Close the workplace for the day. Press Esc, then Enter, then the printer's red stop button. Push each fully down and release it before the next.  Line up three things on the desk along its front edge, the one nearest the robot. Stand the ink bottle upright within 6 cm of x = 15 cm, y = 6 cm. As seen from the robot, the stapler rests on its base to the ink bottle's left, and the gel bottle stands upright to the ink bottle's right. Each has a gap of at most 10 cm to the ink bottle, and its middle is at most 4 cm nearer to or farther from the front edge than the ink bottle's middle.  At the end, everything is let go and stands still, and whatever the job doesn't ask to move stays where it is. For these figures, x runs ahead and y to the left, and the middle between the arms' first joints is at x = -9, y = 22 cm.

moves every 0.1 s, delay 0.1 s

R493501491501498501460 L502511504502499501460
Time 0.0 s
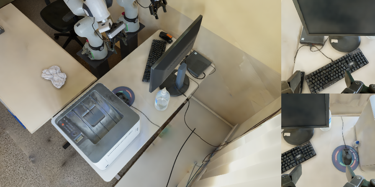C562 R471763464538587467433501426088e369720577 L537762537537586466435497424087e438719653

R486502483501497502460 L505521507505498502460
R470505464502493505460 L510542514510496505460
R457505448502491508460 L515558519514495507460
R446506433504489510460 L520572524518493508460
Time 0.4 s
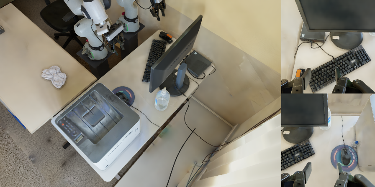C562 R467765460538587470436502423051e369718574 L538769539535589470436498423049e438717651

R439507425505488512460 L523580526520493508460
R436507421505487514467 L524583526521492508468
R436508419505487515483 L525584525521492508485
R438507420505486515493 L525583524521492508493
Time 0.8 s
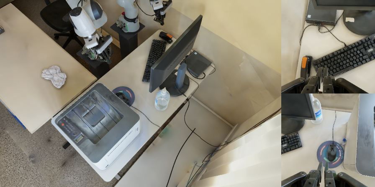C562 R450767440535591477445500416004e373708563 L542792548527596489441507420003e442708640

R441507421506486515500 L524583523520492509500
R441506421506486515500 L523578520519493509500
R440506421506485515500 L521574518518493508500
R440505421505485515500 L520562513515494507500
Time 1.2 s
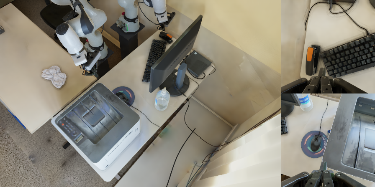C562 R431771418528595485457498410000e382698544 L547816557519598510446518418000e456696622

R441504421505485514500 L519552508513495506500
R443503421506486514500 L517540504510496505500
R445503423506486514500 L515531502508496503500
R459500440504490513500 L512518499505498502500
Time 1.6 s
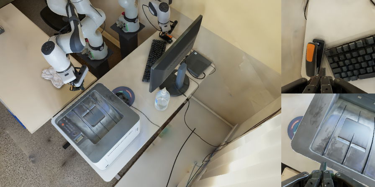C562 R413774398521597492470499405000e398694522 L550832562511597523448525418000e474691607

R459504436503489515500 L510508497
R458509432504488514500 L509501496
R452513428505487512500 L508497497
R447517425505486511500 L508496498
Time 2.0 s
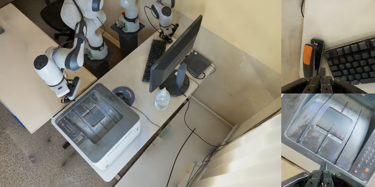C562 R402774380510599495480497402000e422699499 L552836561508596526448526418000e481691602

R454517431505487508500 L506497499
R463515437504488506500 L503499499
R475508449502490504500
R483502459501492502500
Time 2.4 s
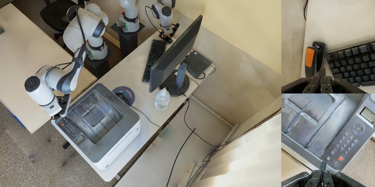C562 R387782361501600499491500400000e424716474 L553835561510596526449527419000e481691602

R493497474501494501500
R499494485500496499500
R502493492500497499500
R503493497500497498500
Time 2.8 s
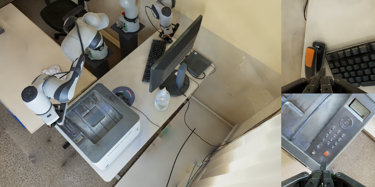C562 R383783353498600500495500400000e418726465 L553835561510596526449528419000e481691602

R504494499500498497500
R502495500500498497500
R501497499
hold
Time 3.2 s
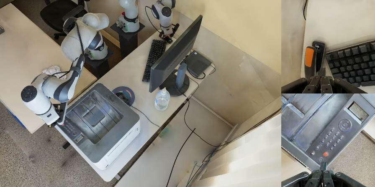C562 R384782352499600500497500400000e417726465 L553836561510596526449528419000e482691602

hold
hold
hold
hold
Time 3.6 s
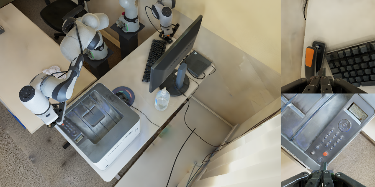C562 R384781352501600500497500400000e416727465 L553835561510596527449528419000e482691602

hold
hold
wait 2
L504513502
L507527503
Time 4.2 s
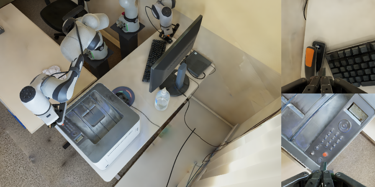C562 R384782352500600500498500400000e416727464 L553836561510596527449528419000e483691601

L508539502
L507547499
L503543497497499502500
L501535494497499502500
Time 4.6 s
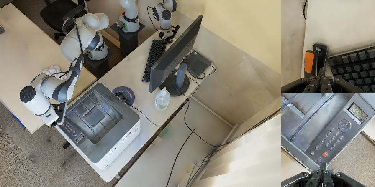C562 R384782352500600500498500400000e416727464 L556844563511595529449530419000e490692598

L501524494497499501500
L502515494
L503510495
L502509496
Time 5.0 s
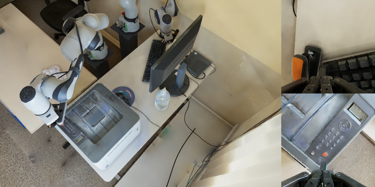C562 R384782352500600500498500400000e416727464 L555851563509595528450529419000e500694595

L502509497
L501511497
L500511497
L498511497497500501500
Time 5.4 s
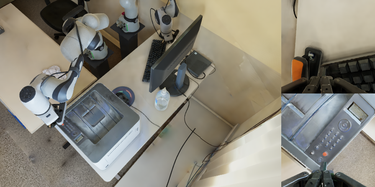C562 R384782352500600500498500400000e416727464 L556852562511595529450530419000e501694594

L497511497497500502500
L496511497497500502500
L496511498497500502500
L496511498497500502500
L496511498497500502500
L496511498497500502500
L496511498497500502500
L496511498497500502500
L496511498497500502500
L496511498497500502500
L496511498497500502500
L495498496497500502500
L495484495497499502500
L489479483495498502500
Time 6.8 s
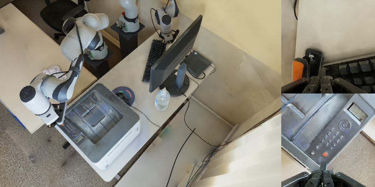C562 R384782352500600500498500400000e416727464 L557852562511595528450530419000e501694594

L483475471494497502500
L473476450493495501500
L464479434491493502500
L458484421490491502500
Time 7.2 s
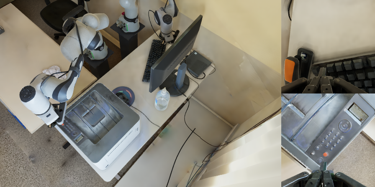C562 R384782352500600500497500400000e417727465 L553849553508597523454524415000e498694594

L455488416489488502500
L455491415489487503500
L455496414488486504500
L459500418489487505500
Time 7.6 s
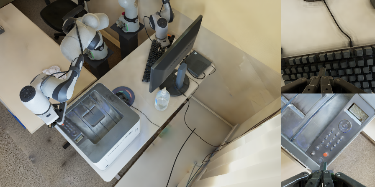C562 R384782352500600500497500400000e417727465 L541844528506599513462515409000e496694590

L462502421489487505500
L468507431490489505500
L472510440491490505500
L480519459493493505500
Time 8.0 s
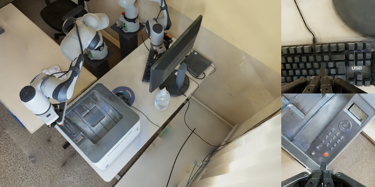C562 R384782352500600500497500400000e417727465 L531844507504600505472506404000e499697584

L487525474495495504500
L494525486496497503500
L499521493497498501500
L501516495
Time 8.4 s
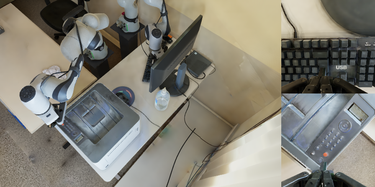C562 R384782352500600500497500400000e417727465 L527850500500600502477502403000e504700578

L501511495
L501508494
L501507494
L501505494
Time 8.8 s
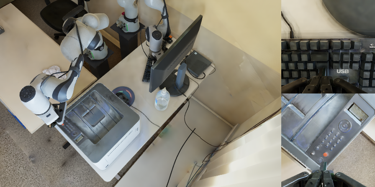C562 R384782352500600500497500400000e417727465 L527854500499600502477502403000e507702576

L500504495
L500503495
L500503495
L500503495
L500503495
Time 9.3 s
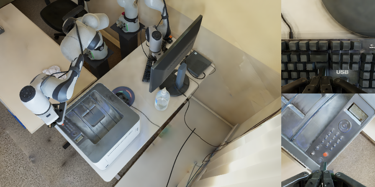C562 R384782352500600500497500400000e417727465 L527854500500600502477502403000e507702575

L500503497
L499503498
L499503500
L499503501
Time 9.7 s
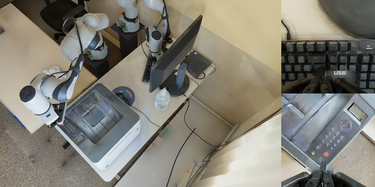C562 R384782352500600500497500400000e417727465 L527854498501600500477500403000e506703575

L499503501
L499503501
L499503501
L499503501
L499503501
L499503501
L499503501
L499489502
L499476502
L502463511502502500500
L506450520503503500500
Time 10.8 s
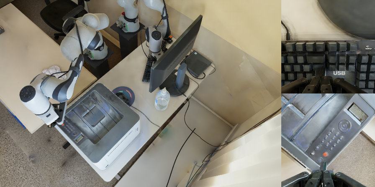C562 R384782352500600500497500400000e417727465 L527854498501600500478500403000e506702575

L514451545507508499540
L521457566510512498540
L525467587513514497540
L525476599514516497540
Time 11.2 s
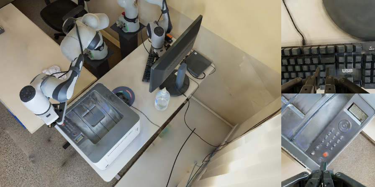C562 R384782352500600500497500400000e417727465 L533845505502600506470506405021e501698582

R503512501 L525481604514517497530
R506524501 L527482605515518496517
R506531502 L528481605515518495500
R506532504 L529480604515518494500
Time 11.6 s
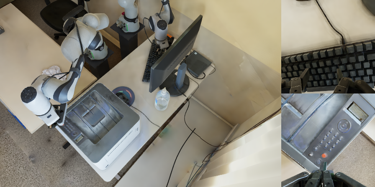C562 R384785351500600500497500400000e418727465 L542843531506598518456519412058e495694590

R504524505 L526480597514517495500
R501515505 L524480592514516495500
R500509505 L519481581512514496500
R499505504 L516482572511513496500
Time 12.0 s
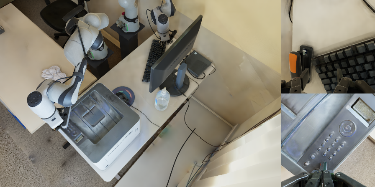C562 R386793352500600500496500400000e421727465 L551842555513595529444531423058e489692597

R500505504 L511483559509510497500
R500507504 L508484549507509498500
R500507504 L504485534505506498500
R500507504 L501486524504504498500
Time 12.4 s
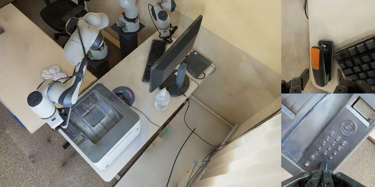C562 R386794352500600499496499400000e421726465 L555841569518592535439538431058e486691600

R500507504 L499487518503503498500
R500507504 L498488515502503499500
R500507504 L498488515502502499500
R500507504 L497488515502502499500
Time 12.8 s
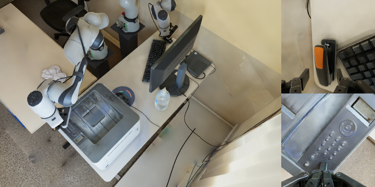C562 R386794352500600499495499400000e421726466 L556840571518592535437539432058e485691601

R500507504 L498487514
R499507504 L500487510
R500507504 L502488504
R500507504 L503490499
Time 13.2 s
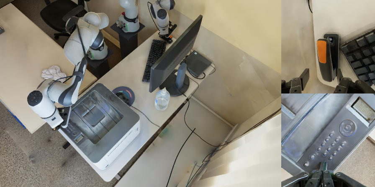C562 R386794352500600499496499400000e421726466 L555839575519591537436540434058e482691602

R500507504 L502494497
R500507504 L500499496
R500507504 L499502497
R500507504 L498504498
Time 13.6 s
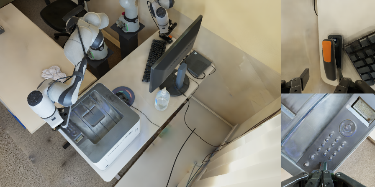C562 R386794352500600499496499400000e421726466 L556836575522590537437542434058e478691604

R500507504 L499504498
R500507504 L499504498
R500507504 L500504498
R500507504 L500504498
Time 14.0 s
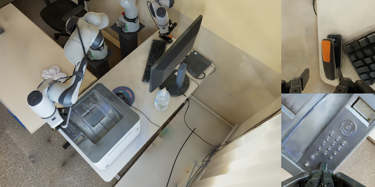C562 R386794352500600499496499400000e421726466 L555836575521591537437541434058e479691604

R500507504 L500504498
R499507504 L500504498
R500507504 L500503498
R500507504 L501502498
R500507504 L502501497
R500507504 L503500497
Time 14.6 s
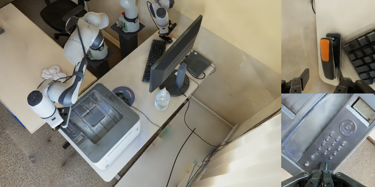C562 R386794352500600499496499400000e421726466 L555837575520591537437541434058e479691604

R500507504 L503499497
R500507504 L502499498
R500493504
R501479505
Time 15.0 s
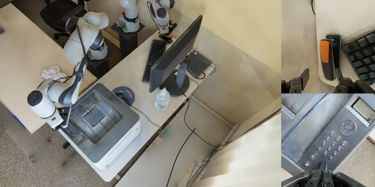C562 R386794352500600499496499400000e421725466 L555837574520591537437541434058e480691603

R511470512502496501540
R520462519501494502540
R540465532500489503540
R558473546500486503540
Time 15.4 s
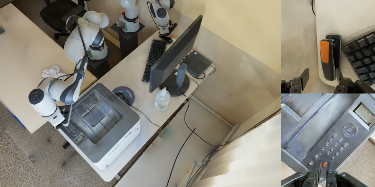C562 R388789354498600499499499400021e423722469 L555837574520591537437541434058e480691603

R570482557499483504535
R575488565499482503522
R575491568499482503509
R573492569498483502500
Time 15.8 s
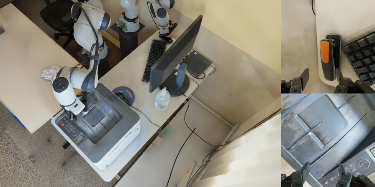C562 R409785366490600499517500401062e431709485 L555837574520591537437540434058e480691603

R570490566497484501500
R568488564497485501500
R567487561497485501500
R566487558496485501500
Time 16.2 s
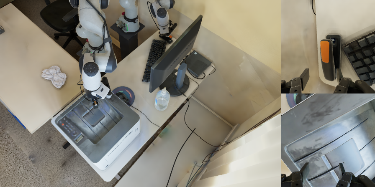C562 R433786386484599497536503407062e428697504 L555837574520591537437540434058e480691603

R566495551495484502500
R564505545494483503500
R559523534492482505500
R554537524491481506500
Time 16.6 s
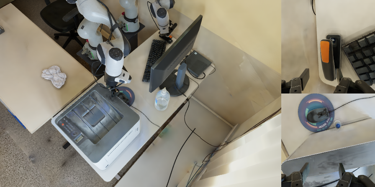C562 R456789403481598490555502417062e420693514 L555837574520591537437540434058e480691603

R542554511491484507500
R531565500492487507500
R512570485492493506500
R498572472493497506500
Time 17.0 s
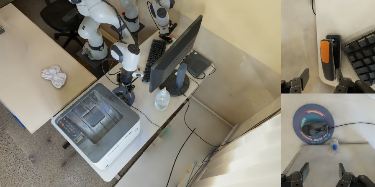C562 R473807413480596480572500431062e424693515 L555837574520591537437540434058e480691603

R489564466494501506500
R486556463494503505500
R486541463495504504500
R489531466495505502500
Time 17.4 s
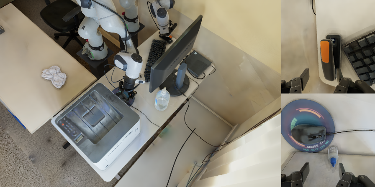C562 R474828412477594475577502436062e437698510 L555837574520591537437540434058e480691603

R491515470496505501500
R493502473496506500500
R494493475497506500500
R495489475497506499500
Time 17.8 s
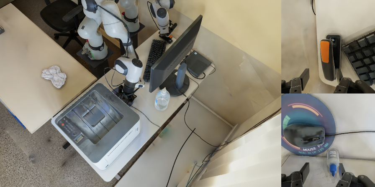C562 R472837410476593473577502437062e444701507 L555837574520591537437540434058e480691603

R495489475497506499500
R494489476497506499500
R494491478498506500500
R496495485499504501500
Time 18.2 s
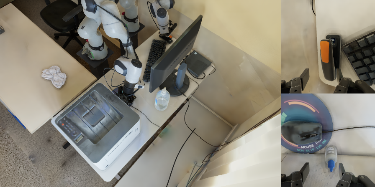C562 R472835406476593472576500435062e444701506 L555837574520591537437540434058e480691603

R499499493
R502503499
R502504503
R501503503
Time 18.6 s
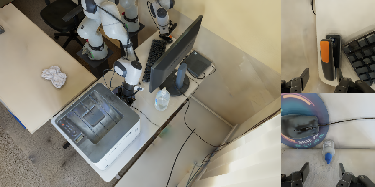C562 R471834403475593472574500432062e444702505 L555837574520591537437540434058e480691603

R499501502
R499498501
R500497501
R500497501
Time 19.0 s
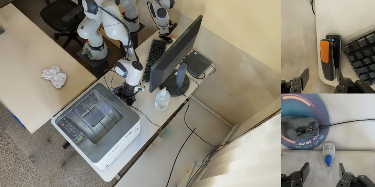C562 R471835403474593473573501432062e446703504 L555837574520591537437540434058e480691603

R499497501
R499498501
R499498502
R499509496
R499520491
R498533487
R497545483
R497551481
R497554482
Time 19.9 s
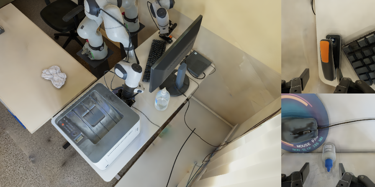C562 R470841402474593474572500431062e449705502 L555837574520591537437540434058e480691603

R499545485
R500536488
R502525490
R503517492500498498500
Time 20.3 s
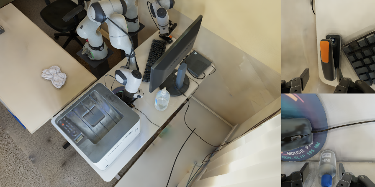C562 R469853400472592473572502431062e455712497 L555837574520591537437540434058e480691603

R503511494500498498500
R502509494500498498500
R502508495500498498460
R502508495500497498460
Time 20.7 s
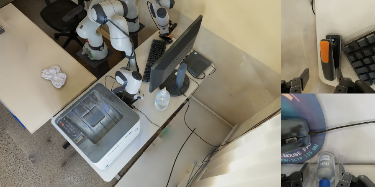C562 R469854399473592473572501431062e456714495 L555837574520591537437540434058e480691603

R502508496500497498460
R502508496500497498460
R501508497500498499464
R500508498500499499464
